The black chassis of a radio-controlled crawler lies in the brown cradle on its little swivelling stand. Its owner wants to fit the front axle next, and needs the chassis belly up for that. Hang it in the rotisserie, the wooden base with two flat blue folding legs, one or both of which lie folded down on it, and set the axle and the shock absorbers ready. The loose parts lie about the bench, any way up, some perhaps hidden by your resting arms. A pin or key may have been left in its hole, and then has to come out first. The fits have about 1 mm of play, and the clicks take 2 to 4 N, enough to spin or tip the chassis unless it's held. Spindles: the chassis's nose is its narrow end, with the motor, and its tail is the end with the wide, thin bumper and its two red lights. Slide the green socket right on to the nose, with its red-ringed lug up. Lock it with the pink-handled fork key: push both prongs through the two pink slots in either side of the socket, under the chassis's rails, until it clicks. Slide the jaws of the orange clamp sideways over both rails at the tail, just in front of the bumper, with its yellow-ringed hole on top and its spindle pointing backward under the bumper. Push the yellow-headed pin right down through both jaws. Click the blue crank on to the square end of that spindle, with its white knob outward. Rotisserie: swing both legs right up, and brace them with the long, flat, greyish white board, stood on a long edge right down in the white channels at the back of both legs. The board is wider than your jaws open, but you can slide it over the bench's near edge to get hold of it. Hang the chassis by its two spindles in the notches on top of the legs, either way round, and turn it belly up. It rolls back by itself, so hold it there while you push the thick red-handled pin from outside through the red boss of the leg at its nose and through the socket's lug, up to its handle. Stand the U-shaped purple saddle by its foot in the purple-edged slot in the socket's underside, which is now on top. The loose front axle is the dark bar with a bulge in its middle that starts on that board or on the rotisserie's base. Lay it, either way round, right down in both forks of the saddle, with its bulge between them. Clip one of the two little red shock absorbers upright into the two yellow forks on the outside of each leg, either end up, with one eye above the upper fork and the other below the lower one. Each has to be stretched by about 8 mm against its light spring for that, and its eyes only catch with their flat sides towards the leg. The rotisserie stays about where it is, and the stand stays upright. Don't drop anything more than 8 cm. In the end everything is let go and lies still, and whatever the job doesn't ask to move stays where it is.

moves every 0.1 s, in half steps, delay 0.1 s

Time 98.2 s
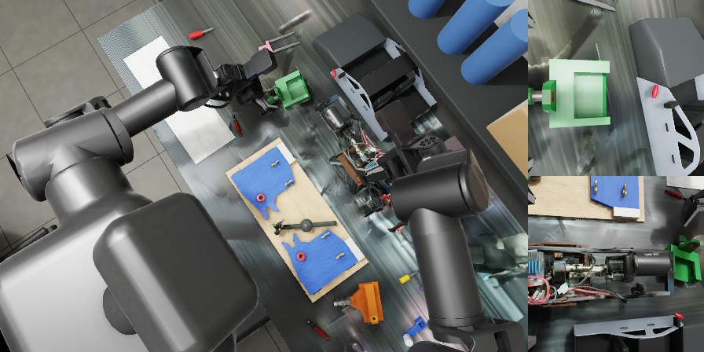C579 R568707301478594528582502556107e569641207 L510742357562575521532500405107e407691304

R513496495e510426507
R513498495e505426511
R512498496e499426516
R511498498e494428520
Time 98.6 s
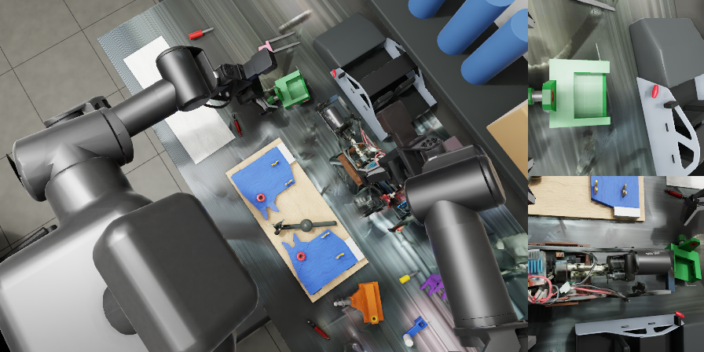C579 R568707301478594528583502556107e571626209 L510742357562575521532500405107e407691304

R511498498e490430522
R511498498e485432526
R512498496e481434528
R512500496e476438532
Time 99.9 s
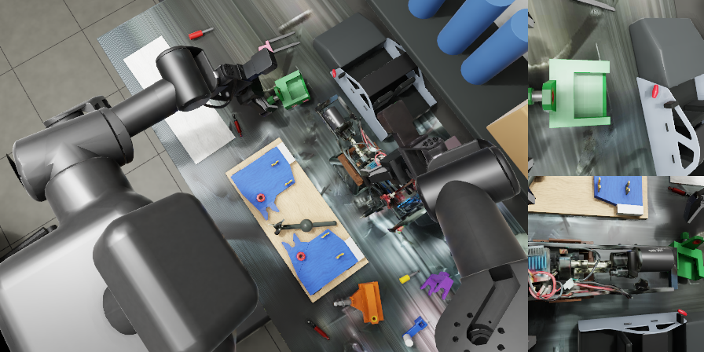C579 R569707301480594527583501556107e563601221 L511743357562575521532500405107e408692304

L525530505
L530532506498502499500
L531534504
L531532504
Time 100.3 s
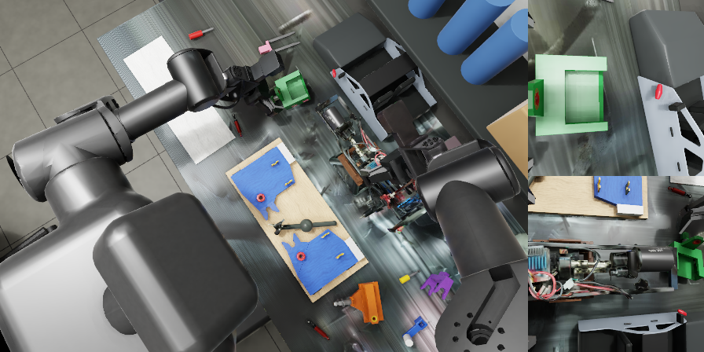C579 R569707301480594527583501556107e563601221 L515749359562575521531501405107e412693306

L529530503
L527528504497500498500
L516516501497500498460
L507506497498500499460
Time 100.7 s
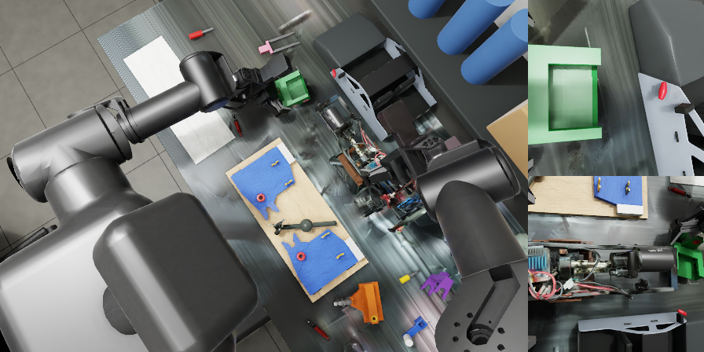C579 R569707301480594527583501556107e563601221 L520754360563575520531500405102e417694307

L502500497501500498460
L502500497500500500460
L501500496500500500460
L501500496498500499460
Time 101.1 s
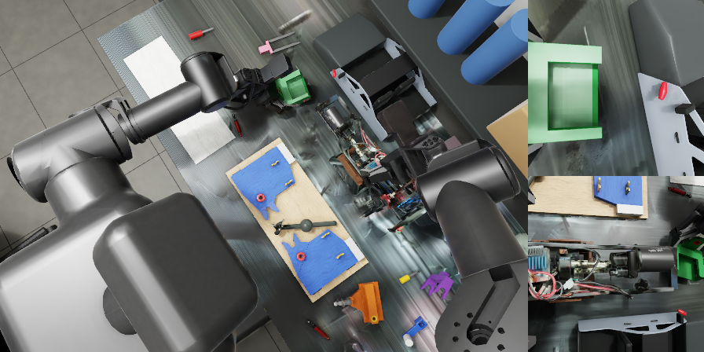C579 R569707301480594527583501556107e563601221 L521755360563575521531500405084e418694307

L501500496
L502500497
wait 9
L500482500
L500462500
L502450504503508502490
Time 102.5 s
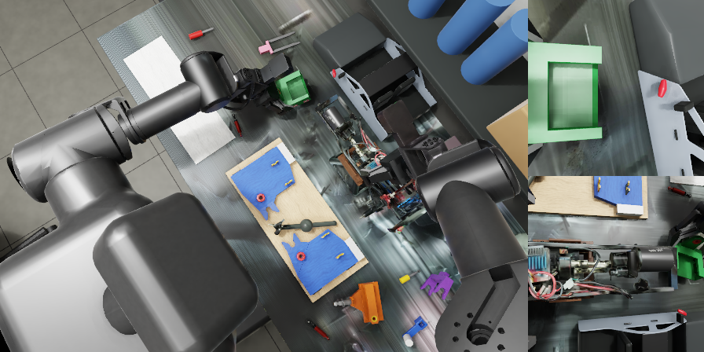C579 R569707301480594527583501556107e563601221 L521753359563575519531498405084e417694308

L503452507505516503490
L509452508505530506490
L511456505505540511490
L510456510508542513490
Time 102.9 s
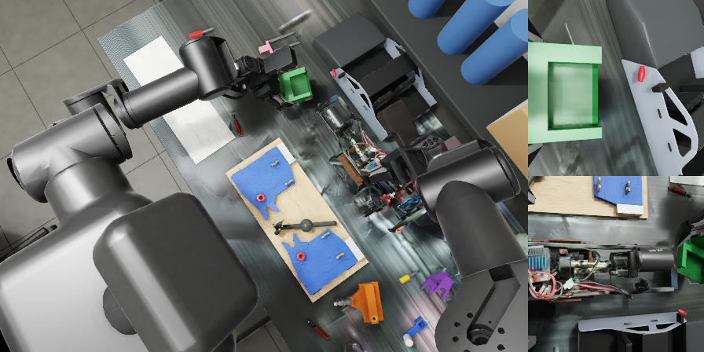C579 R569707301480594527583501556107e563601221 L522744359563577509515500401084e416689317

L510460510508544513490
L510458510508546513490
L511458512509544511490
L512460511509544511490
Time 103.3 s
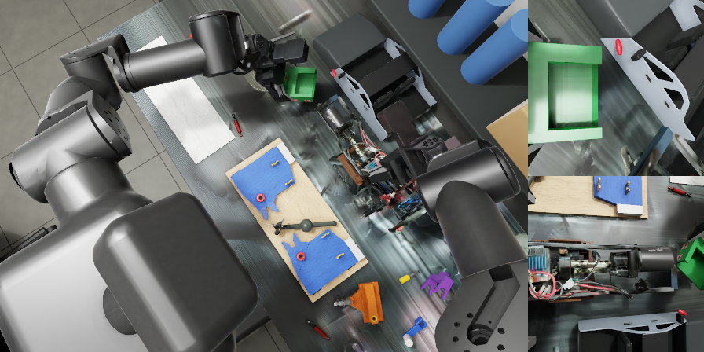C579 R569707301480594527583501556107e563601221 L524736359556583492482503402084e418678333

L512462508508544513490
L516464508508544513490
L517468507508544513490
L519474503508544513490
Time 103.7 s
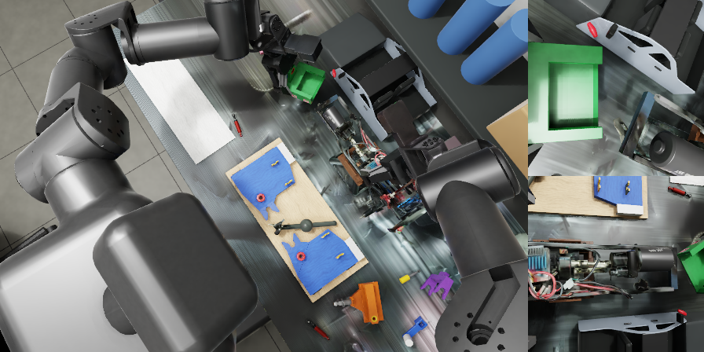C579 R569707301480594527583501556107e563601221 L526729358543588478450503413084e425668343

L521478502509544511490
L524482497508542510490
L525486495507540512490
L521488497506532509490
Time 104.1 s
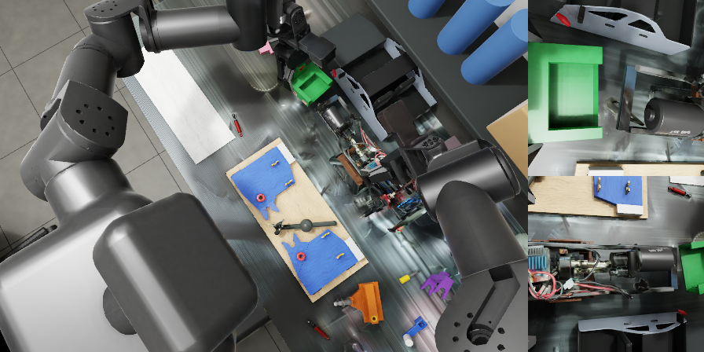C579 R569707301480594527583501556107e563601221 L529726357528592471427501431084e434664347

L517490500505524506490
L508496503505510503490
L505498503
hold
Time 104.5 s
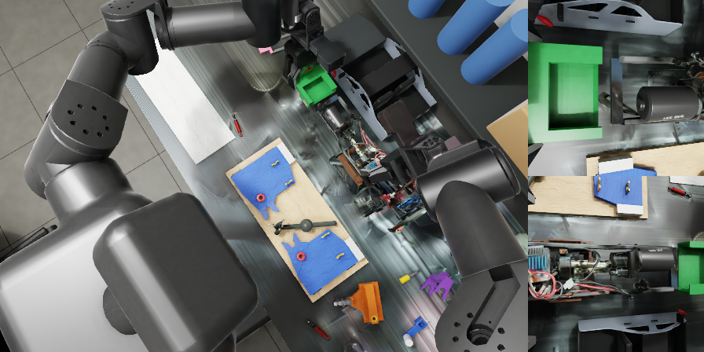C579 R569707301480594527583501556107e563601221 L532724357518594470416498445084e441663347

hold
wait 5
L501498498
L502498497
L503498495499498497490
